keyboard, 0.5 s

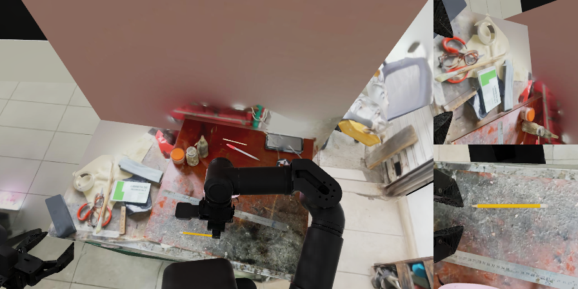R 5 1020 211, 0 100 0, 10 0 100, 29. L -488 922 168, 27 57 77, 95 0 -33, 95. Camera 1092, 0 88 48, 100 0 0

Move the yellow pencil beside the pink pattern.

R> a53 f13 s10 x1
